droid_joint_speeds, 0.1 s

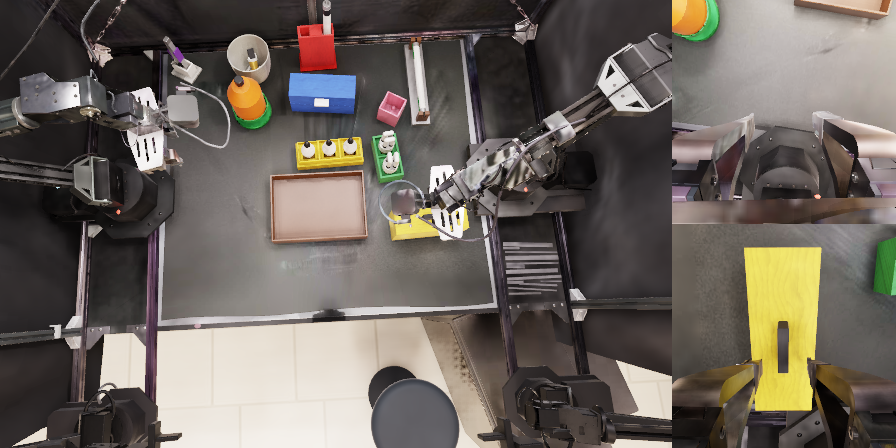R joints 27 -17 40 -1 68 25, -103 -255 136, 0 1 -100, 100 4 0, 34. L joints 7 -39 32 2 87 -5, 33 282 253, 3 -15 -99, -99 -15 0, 47. Camera -287 -21 1020, 19 -1 -98, -6 -100 0

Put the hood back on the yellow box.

[-0.02, 0.11, 0.10, 0.02, -0.15, -0.02, 0.52, 0.00, 0.00, 0.00, 0.00, 0.00, 0.00, 0.32]
